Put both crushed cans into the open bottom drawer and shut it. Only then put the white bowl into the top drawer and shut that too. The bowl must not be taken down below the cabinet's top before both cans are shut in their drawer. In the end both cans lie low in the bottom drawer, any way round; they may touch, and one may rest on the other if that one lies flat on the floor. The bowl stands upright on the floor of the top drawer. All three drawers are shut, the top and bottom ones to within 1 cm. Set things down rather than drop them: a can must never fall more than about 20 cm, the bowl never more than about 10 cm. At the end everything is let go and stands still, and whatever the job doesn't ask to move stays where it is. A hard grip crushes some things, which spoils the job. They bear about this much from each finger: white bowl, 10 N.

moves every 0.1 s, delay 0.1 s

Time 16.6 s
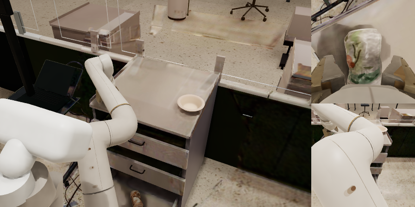C539 R438722538500594535422522441096e455678427

R502504501500501499492e498496498
R501501501501500500484e498496498
R501498500501500500484
R501498499500500500484
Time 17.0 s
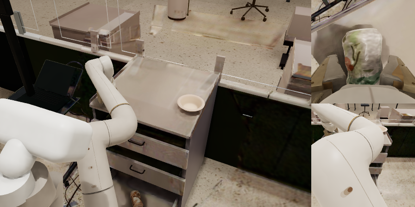C539 R438724538500594535422522441080e454678427

R501499500500500500484
R501500501500500500484
R501500500500500500484
R501500500500500500484
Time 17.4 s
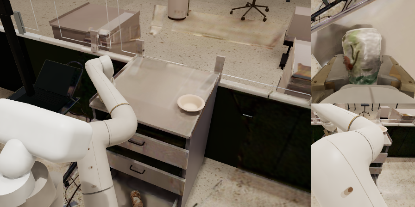C539 R438723538500594535422522441059e454678427

R501500500500500500484
R501500500500500500492
R500500500500500500492
R499491498500500500492
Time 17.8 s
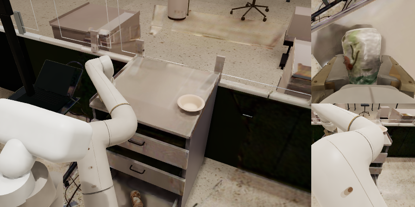C539 R438723538500594535422522441059e454678427

R499481496
R496470495
R494464494
R494465495e483492500
